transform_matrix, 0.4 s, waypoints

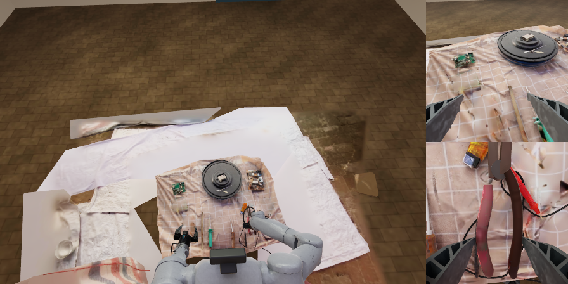R 241 -215 71, 0 0 -100, 4 -100 0, 56. L 238 196 196, 78 -12 -62, -15 -99 0, 83. Camera 58 39 1578, 49 -1 -87, -4 -100 -1
right matrix: 0.999 0.041 0.003 0.241 0.041 -0.999 0.002 -0.215 0.003 -0.002 -1.000 0.071; gripper: 0.056
left matrix: 0.611 -0.150 0.777 0.238 -0.092 -0.989 -0.119 0.196 0.786 0.001 -0.618 0.196; gripper: 0.083

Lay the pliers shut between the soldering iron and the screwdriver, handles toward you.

right matrix: 0.999 0.039 0.002 0.240 0.039 -0.999 0.000 -0.215 0.002 0.000 -1.000 0.072; gripper: 0.015
